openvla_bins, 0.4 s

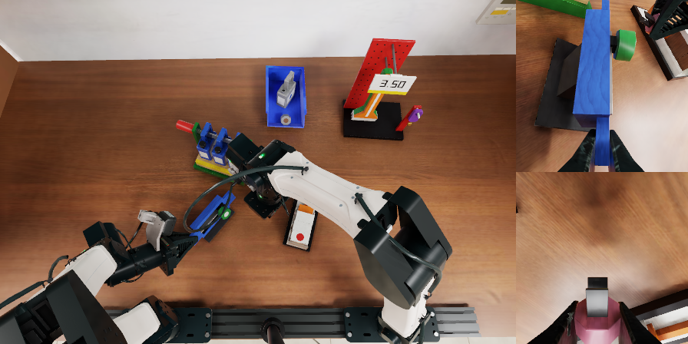R 27 79 759, 2 38 92, 69 -67 27, 27. L -156 158 737, 75 -22 62, 66 33 -68, 8. Camera 790, -1 -37 -93

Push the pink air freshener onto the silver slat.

172 91 70 128 149 183 37 128 128 128 128 128 128 0
